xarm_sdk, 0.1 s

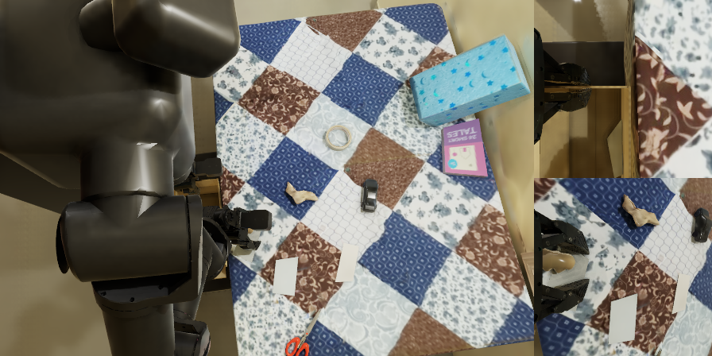R 138 -140 9, 42 -7 -90, -16 -99 0, 48. L -51 46 -92, 10 0 -99, 0 -100 0, 3. Camera 144 -295 1120, 3 28 -96, 99 -12 0
right.set_servo_cartesian([137.6, -139.9, 9.5, 180.0, -25.5, -9.1])
right.set_gripper_position(432)
left.set_servo_cartesian([-50.6, 46.0, -91.9, -179.8, -5.7, 0.0])
left.set_gripper_position(27)

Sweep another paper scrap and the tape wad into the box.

right.set_servo_cartesian([111.6, -134.0, 8.4, 179.8, -25.0, -11.0])
left.set_servo_cartesian([-53.2, 46.3, -92.0, -179.9, -5.5, 0.0])
left.set_gripper_position(0)
